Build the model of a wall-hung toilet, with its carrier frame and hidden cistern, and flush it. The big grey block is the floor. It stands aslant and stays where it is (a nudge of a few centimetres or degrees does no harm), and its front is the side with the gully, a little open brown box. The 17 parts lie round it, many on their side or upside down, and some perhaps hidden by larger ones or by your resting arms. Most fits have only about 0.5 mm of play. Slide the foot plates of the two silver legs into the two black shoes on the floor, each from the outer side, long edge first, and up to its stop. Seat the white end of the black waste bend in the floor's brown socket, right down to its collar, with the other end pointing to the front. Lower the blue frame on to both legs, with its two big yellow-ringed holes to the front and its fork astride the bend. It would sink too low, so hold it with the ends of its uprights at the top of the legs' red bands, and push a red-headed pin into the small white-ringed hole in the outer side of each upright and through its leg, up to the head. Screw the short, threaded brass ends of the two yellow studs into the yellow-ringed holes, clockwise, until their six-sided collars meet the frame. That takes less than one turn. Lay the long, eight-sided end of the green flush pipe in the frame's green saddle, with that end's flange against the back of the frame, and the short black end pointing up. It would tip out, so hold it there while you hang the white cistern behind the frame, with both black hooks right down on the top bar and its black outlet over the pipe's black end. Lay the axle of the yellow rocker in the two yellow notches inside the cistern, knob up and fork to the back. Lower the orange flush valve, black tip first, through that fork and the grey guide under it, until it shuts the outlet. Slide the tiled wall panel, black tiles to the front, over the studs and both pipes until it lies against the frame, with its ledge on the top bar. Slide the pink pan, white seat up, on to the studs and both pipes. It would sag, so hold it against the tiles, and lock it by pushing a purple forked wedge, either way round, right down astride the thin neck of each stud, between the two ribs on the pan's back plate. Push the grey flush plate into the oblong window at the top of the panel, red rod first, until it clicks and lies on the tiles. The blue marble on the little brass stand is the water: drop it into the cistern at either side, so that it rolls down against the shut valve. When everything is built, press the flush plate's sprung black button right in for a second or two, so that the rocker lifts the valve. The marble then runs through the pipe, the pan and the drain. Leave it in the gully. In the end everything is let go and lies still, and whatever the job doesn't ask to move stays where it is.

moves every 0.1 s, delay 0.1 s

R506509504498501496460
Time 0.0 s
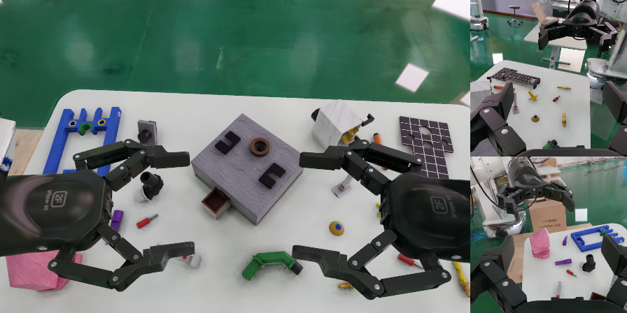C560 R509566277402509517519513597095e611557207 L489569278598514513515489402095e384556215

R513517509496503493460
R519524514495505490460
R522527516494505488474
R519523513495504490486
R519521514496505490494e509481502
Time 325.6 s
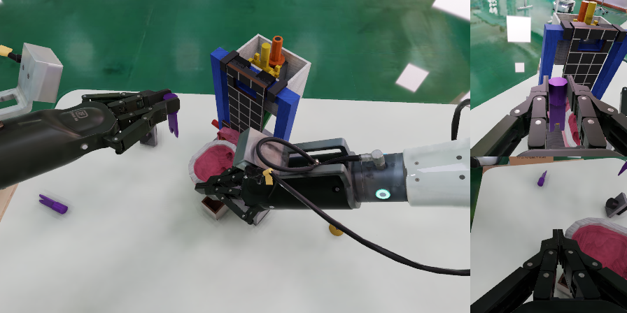C560 R481611299415549517520502598000e599549238 L474584324577524559563488423021e378541217

L525507503513497493490
L525519504513496494490
L521528501506497496490
L516526499501499497490
L510518501
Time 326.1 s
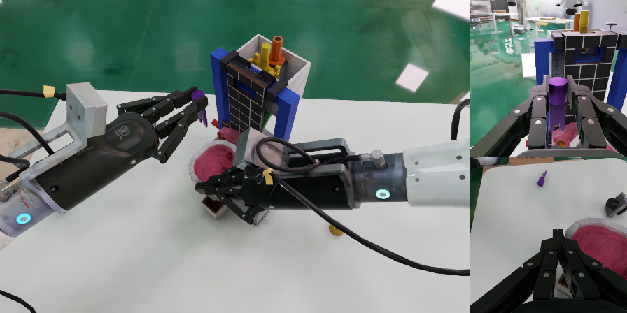C560 R481611299415549517520502598000e599549238 L484588327575505566566499425021e388563213

L507513502501499499490
L505507501e510512497
L506506501
L506507501
L506506502
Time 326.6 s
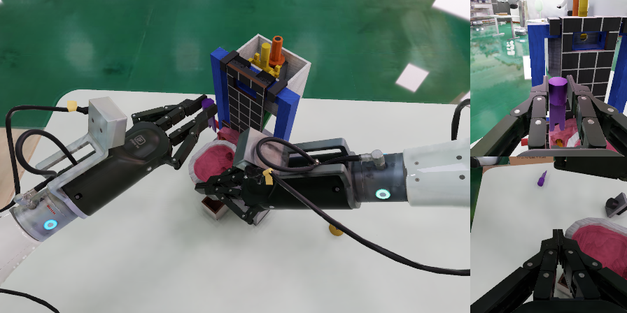C560 R481611299415549517520502598000e599549238 L487593328574503567567499426021e393569213

L505505502
L506505502
L506505503
L505502502
L503499501
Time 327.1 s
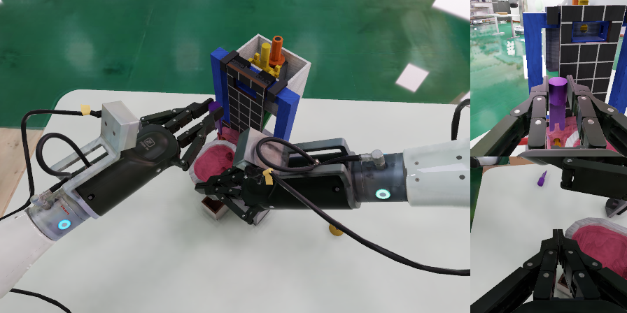C560 R481611299415549517520502598000e599549238 L489596329574503567567499426021e396571214

hold
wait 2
L502502501
L504505502
L504504501
L503503501500499501490
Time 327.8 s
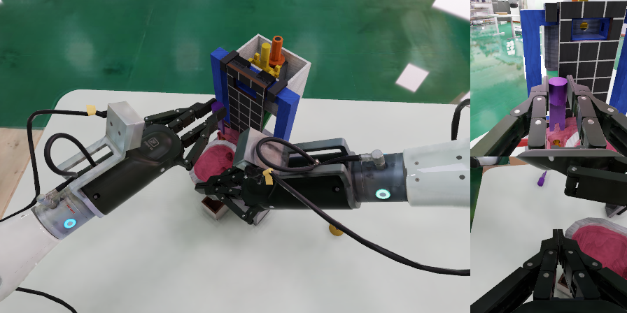C560 R481611299415549517520502598000e599549238 L490597330574503567567499426021e397572214

L502505501
L500507500
L499506500
L499504500
L500504500
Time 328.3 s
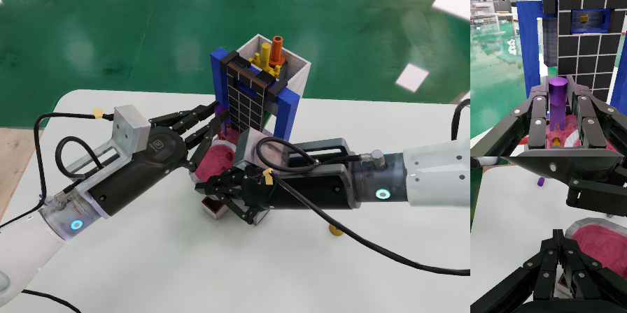C560 R481611299415549517520502598000e599549238 L491599330574504568568500426021e398573214

L500505500
L500506500
L499505500
L499504500
L499503500
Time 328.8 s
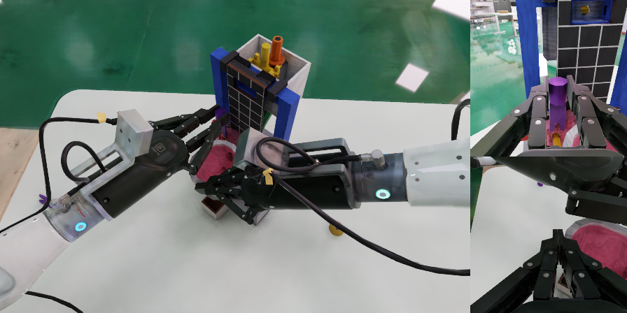C560 R481611299415549517520502598000e599549238 L491602330574504568568500426021e399574215

L499503500
L499503500
L499503500
L500503500
L500503500
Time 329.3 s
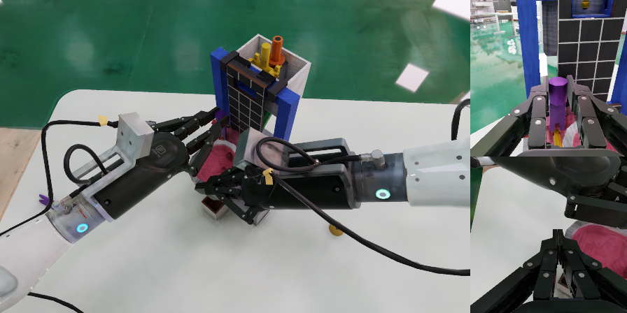C560 R481611299415549517520502598000e599549238 L491603330574504568568500426021e400574215

L500504500
L500505500
L500506500
L500506500
L500504500
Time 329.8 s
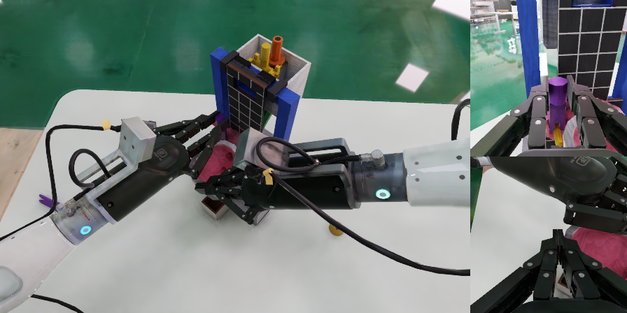C560 R481611299415549517520502598000e599549238 L491606330574504568568500426021e402575215

L500503500
L500505500
L500505500
L500504500
L500502500
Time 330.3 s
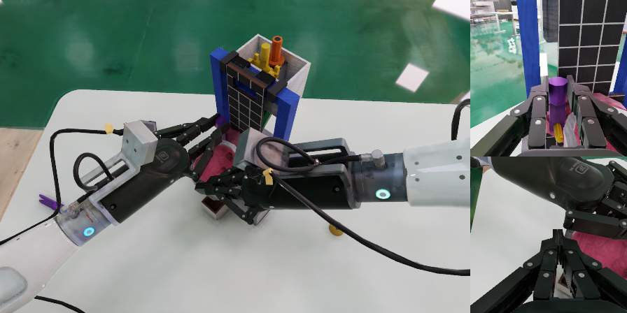C560 R481611299415549517520502598000e599549238 L491608330574504568568500426021e403576216

L500502500
L500502500
L500503500
L499503500
L499503500
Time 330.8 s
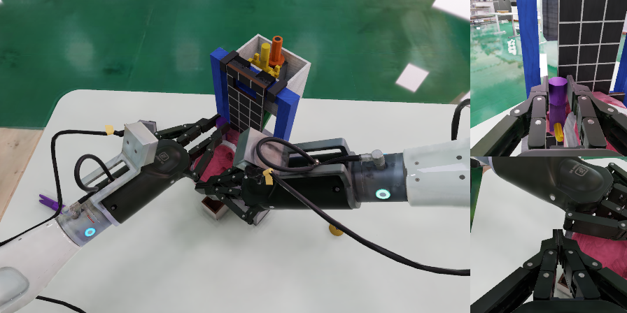C560 R481611299415549517520502598000e599549238 L491609330574504568568500426021e404577216

L499502500
L500502500
L499503500
L499503500
L499502500
L499502500
L499502500
R503497494 L499502500500500500514
